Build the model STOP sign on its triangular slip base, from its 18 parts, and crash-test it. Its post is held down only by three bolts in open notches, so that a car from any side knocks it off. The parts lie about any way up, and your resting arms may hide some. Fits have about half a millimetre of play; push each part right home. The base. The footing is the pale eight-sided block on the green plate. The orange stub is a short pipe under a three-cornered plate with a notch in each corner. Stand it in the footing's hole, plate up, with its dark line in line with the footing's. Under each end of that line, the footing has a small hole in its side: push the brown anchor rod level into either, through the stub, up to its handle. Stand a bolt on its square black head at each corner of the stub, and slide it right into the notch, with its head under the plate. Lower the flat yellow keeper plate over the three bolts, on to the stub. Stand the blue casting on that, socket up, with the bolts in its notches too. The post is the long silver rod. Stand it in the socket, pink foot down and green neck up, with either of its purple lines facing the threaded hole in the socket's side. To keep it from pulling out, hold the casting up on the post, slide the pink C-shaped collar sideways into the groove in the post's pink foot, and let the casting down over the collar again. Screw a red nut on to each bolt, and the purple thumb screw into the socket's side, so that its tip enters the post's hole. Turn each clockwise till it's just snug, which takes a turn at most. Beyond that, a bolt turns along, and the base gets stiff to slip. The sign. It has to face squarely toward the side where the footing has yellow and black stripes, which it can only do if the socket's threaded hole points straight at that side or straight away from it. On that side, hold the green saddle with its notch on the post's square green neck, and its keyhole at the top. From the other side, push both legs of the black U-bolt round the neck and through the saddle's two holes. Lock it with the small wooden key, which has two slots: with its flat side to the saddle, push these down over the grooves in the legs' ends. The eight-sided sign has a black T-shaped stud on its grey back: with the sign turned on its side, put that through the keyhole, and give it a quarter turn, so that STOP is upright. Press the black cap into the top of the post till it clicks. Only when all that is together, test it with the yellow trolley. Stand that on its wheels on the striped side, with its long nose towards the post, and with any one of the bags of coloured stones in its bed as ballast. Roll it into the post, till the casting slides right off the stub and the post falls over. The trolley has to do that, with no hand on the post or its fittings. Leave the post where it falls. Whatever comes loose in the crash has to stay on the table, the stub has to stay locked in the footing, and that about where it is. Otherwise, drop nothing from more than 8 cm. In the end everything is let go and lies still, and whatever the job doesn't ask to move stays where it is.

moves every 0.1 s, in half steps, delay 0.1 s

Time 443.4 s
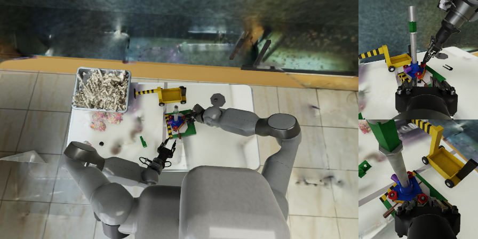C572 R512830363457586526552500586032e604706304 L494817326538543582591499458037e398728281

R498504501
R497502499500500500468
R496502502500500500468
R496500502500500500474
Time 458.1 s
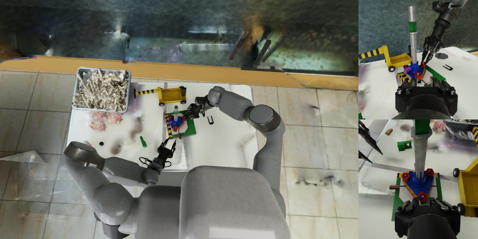C572 R511830363450586488475499597026e586704312 L494817326538543582591499458037e398728281

R496506502501464497490
R496504502500478500490
R496506502
R499504498
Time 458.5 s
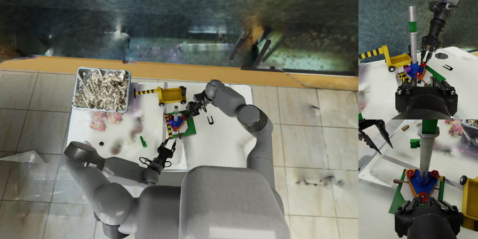C572 R510831363454586479456498590026e577707313 L494817326538543582591499458037e398728281

R499504498
R499504498
R499504498
R501504497
R500504496
R500504496500502500514
R501504497500500500507
R500504496500500500505
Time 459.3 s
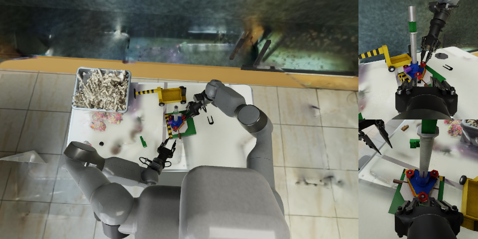C572 R510831363454586479457498590029e577707313 L494817326538543582591499458037e398728281

hold
hold
hold
R501494502
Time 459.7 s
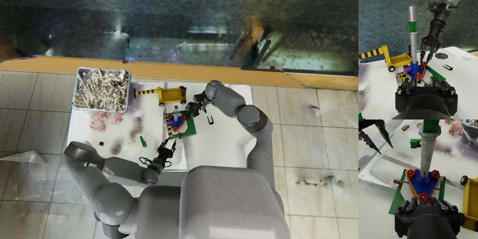C572 R510831362454586479457498590032e577707313 L494817326538543582591499458037e398728281

R501486502
R501486502
R499488503
R498494501
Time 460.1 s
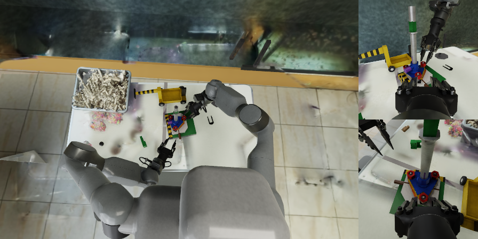C572 R510829362454586479456498590032e578706313 L494817326538543582591499458037e398728281

hold
hold
hold
R513476507 L498492510498522510500
R524454512 L497482520494542519500
